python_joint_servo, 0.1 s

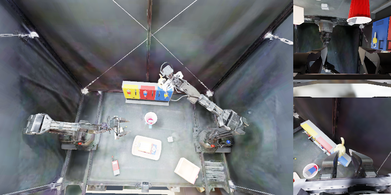R joints -36 -3 -7 -22 57 13, 342 -118 373, 65 35 -68, 63 -74 22, 35. L joints 3 -31 64 -24 -18 19, 46 124 223, 17 -94 -31, 98 19 -3, 66. Camera -177 9 1139, 44 0 -90, 2 -100 1
right.servo_j([-0.636, -0.050, -0.126, -0.378, 1.000, 0.221])
right.gripper.move(0.035)
left.servo_j([0.055, -0.533, 1.125, -0.416, -0.317, 0.324])
left.gripper.move(0.066)

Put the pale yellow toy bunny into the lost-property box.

right.servo_j([-0.641, -0.037, -0.111, -0.374, 0.991, 0.217])
right.gripper.move(0.033)
